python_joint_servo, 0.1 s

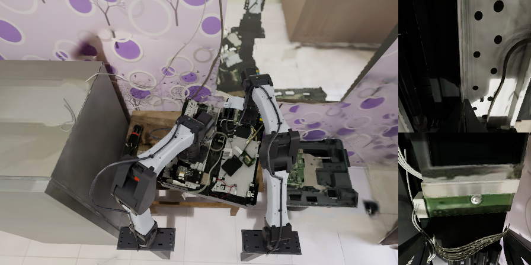R joints 10 132 133 -83 5 -66, 468 -162 138, 14 -5 -99, 96 -24 15, 74. L joints -32 98 80 -72 -2 -19, 265 70 120, 2 3 -100, -23 -97 -4, 2. Camera -136 25 965, 53 2 -84, 3 -100 -1
right.servo_j([0.176, 2.306, 2.318, -1.455, 0.079, -1.157])
right.gripper.move(0.074)
left.servo_j([-0.562, 1.713, 1.405, -1.259, -0.037, -0.325])
left.gripper.move(0.002)

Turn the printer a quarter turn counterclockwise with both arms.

right.servo_j([0.186, 2.391, 2.358, -1.492, 0.095, -1.211])
right.gripper.move(0.034)
left.servo_j([-0.577, 1.739, 1.346, -1.254, 0.009, -0.408])
left.gripper.move(0.000)
